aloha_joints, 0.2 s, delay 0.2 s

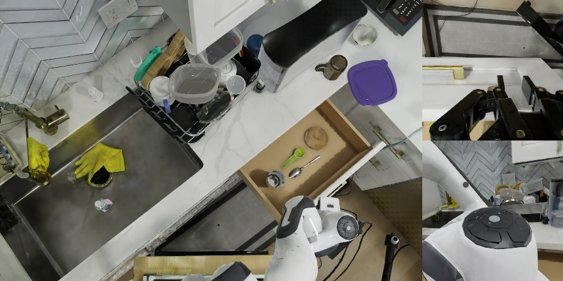R joints -54 5 0 -145 14 148 -105, 273 -363 168, 8 6 -99, -63 78 0, 30. Camera 256 -7 1642, 21 0 -98, 0 -100 0
[-0.942, 0.088, -0.004, -2.529, 0.241, 2.590, -1.839, 0.35]

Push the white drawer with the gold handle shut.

[-0.919, 0.084, 0.035, -2.530, 0.305, 2.585, -1.831, 0.34]
